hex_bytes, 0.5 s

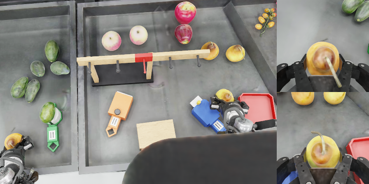R 349 1021 327, 9 75 65, 99 0 -14, 70. L -472 1021 146, -36 76 55, 84 0 54, 67. Camera 1053, 0 94 33, 100 0 0

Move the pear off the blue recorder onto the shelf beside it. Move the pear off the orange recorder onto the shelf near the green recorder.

8048038038008008003E080080080080080080043D
